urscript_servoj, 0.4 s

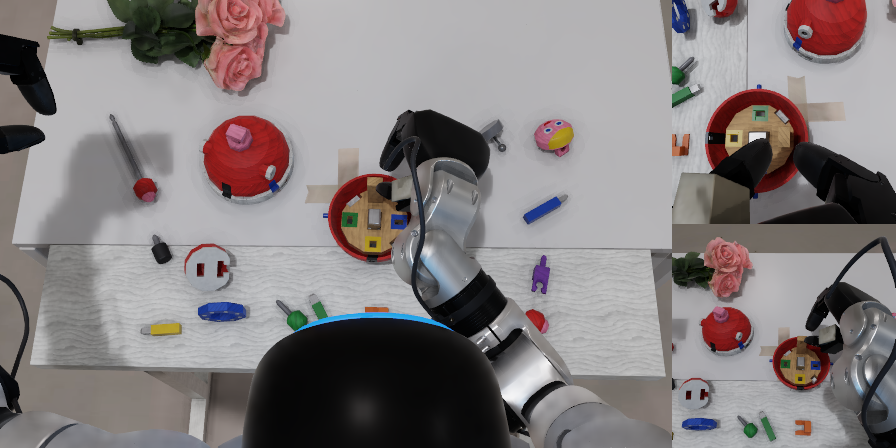R joints -41 1 31 5 -71 62 35, 333 -14 98, 4 51 -86, 100 -8 0, 15, tips -8 66 125, -12 89 122, -48 36 55. L joints -37 70 18 20 -5 -15 -55, 301 274 308, -4 -61 -79, 89 -38 24, 12, tips 16 76 122, 16 93 127, 51 47 52. Camera -1 2 845, 35 5 -93, -1 -100 -6
servoj([-0.7106, 0.0218, 0.5441, 0.0810, -1.2403, 1.0755, 0.6106]) # right
rq_move(214) # right
set_thumb([-0.008, 0.066, 0.125]) # right
set_index([-0.012, 0.089, 0.122]) # right
set_middle([-0.048, 0.036, 0.055]) # right
servoj([-0.6388, 1.2199, 0.3093, 0.3557, -0.0927, -0.2538, -0.9539]) # left
rq_move(223) # left
set_thumb([0.016, 0.076, 0.122]) # left
set_index([0.016, 0.093, 0.127]) # left
set_middle([0.051, 0.047, 0.052]) # left

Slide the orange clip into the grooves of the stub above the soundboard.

servoj([-0.7137, 0.0217, 0.5441, 0.0791, -1.2472, 1.0793, 0.6144]) # right
rq_move(192) # right
set_index([-0.012, 0.088, 0.122]) # right
rq_move(215) # left
set_thumb([0.016, 0.076, 0.121]) # left
set_index([0.016, 0.093, 0.126]) # left
